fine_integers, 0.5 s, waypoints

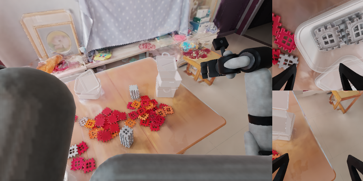R 546 -271 318, 73 -13 -68, 2 -98 21, 89. L 188 398 93, 5 -6 -100, -70 71 -8, 66. Base. Camera 63 61 681, 69 1 -72, 2 -100 0
54559,-27055,31840,27122,1590,11613,8926,18849,39804,9292,-11767,28821,-1125,6637,0,0,0

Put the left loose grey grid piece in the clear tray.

54554,-27028,31823,27122,1591,11624,8925,28340,38247,8671,-5197,30064,-1987,6830,-1,0,1
